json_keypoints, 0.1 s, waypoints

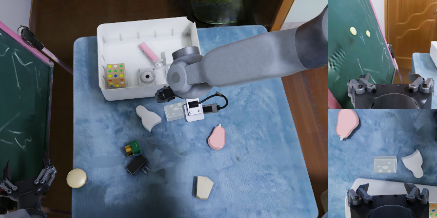R 539 -216 100, 33 -6 -94, 18 98 1, 82. L 535 219 132, 94 -13 -30, -14 -99 0, 90. Camera 127 22 1016, 39 -19 -90, -44 -90 0
{"right": {"points": [499.5, -209.2, 213.4, 529.7, -266.3, 100.0, 548.5, -165.6, 100.7]}, "left": {"points": [422.0, 235.2, 167.8, 527.8, 165.0, 131.8, 542.9, 273.8, 131.8]}}

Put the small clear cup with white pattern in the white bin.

{"right": {"points": [487.0, -207.9, 193.7, 517.0, -264.6, 80.0, 534.7, -163.6, 80.6]}}
